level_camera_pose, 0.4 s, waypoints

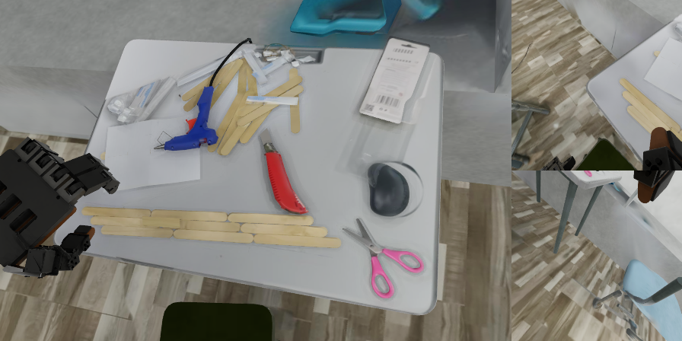R 290 609 -166, 18 61 77, -97 -1 24, 150, tips -94 -46 167, -184 -207 116, -161 -231 111, -38 -90 42, -19 -109 35. L -430 624 224, -7 99 13, 15 -12 98, 70, tips -95 70 152, -117 142 153, -93 162 151, -37 91 42, -19 109 35. Camera 727, -20 90 39, 98 22 0
R573652209518561577403499524150t500500500i500500500m500500500r500500500l500500500 L393656306493599513515488598070t500500500i500500500m500500500r500500500l500500500

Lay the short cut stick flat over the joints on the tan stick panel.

L392656306492599514515488598069t500501499r500500501
